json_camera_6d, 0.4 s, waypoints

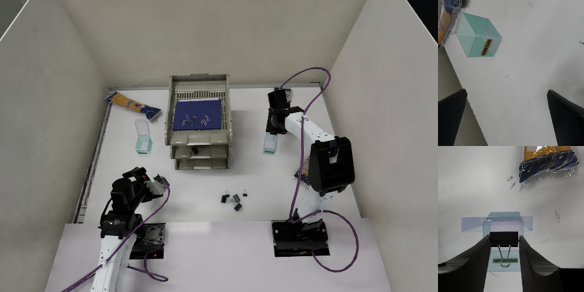R 239 -70 1035, 13 -5 99, 98 17 -12, 29. L -299 122 949, 20 -51 83, 44 81 39, 85. Camera 968, -1 -50 -86
{"right": {"position": [0.239, -0.070, 1.035], "rotation": [0.159, -0.985, -0.067, 0.978, 0.167, -0.122], "gripper": 0.029}, "left": {"position": [-0.299, 0.122, 0.949], "rotation": [0.877, -0.282, -0.388, 0.435, 0.810, 0.394], "gripper": 0.085}}

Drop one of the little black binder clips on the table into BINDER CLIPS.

{"right": {"position": [0.235, -0.067, 1.037], "rotation": [0.139, -0.989, -0.054, 0.984, 0.144, -0.102], "gripper": 0.041}, "left": {"position": [-0.299, 0.122, 0.949], "rotation": [0.877, -0.282, -0.389, 0.435, 0.809, 0.394], "gripper": 0.085}}
